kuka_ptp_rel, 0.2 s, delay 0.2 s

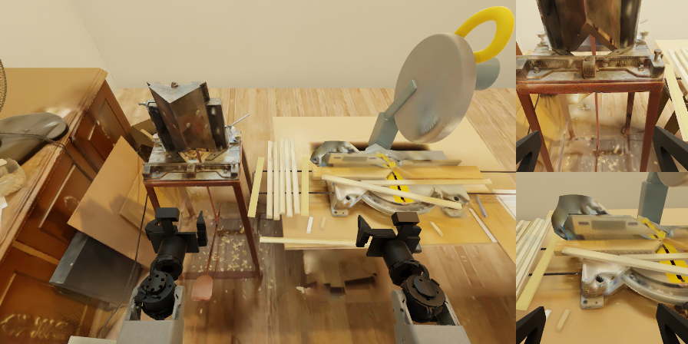R joints 31 -3 -3 127 -4 -26 -1, 447 -249 223, 94 -2 -35, -2 -100 1, 89. L joints -30 3 3 -126 4 25 -1, 451 251 226, 94 3 -33, 2 -100 -1, 89. Torso joints -193. Base. Head 0 56. Camera 163 63 823, 58 0 -81, 1 -100 1

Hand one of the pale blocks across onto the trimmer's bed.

SET_base({forward 9.4, left 0.0, turn_left 0.00})
